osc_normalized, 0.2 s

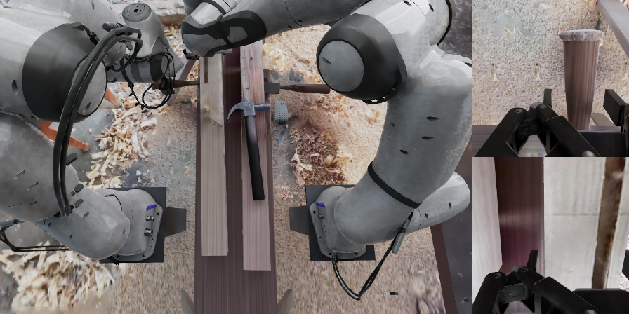R 522 78 72, 1 0 -100, -2 100 0, 89. L 447 223 9, -2 1 -100, 100 -3 -2, 63. Camera -11 -13 888, 21 1 -98, -1 -100 -1

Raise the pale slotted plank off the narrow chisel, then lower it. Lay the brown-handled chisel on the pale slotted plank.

[0.000, 0.000, 0.000, 0.000, 0.000, 0.000, -1.00, 0.000, 0.000, 0.000, 0.000, 0.000, 0.000, -0.41]
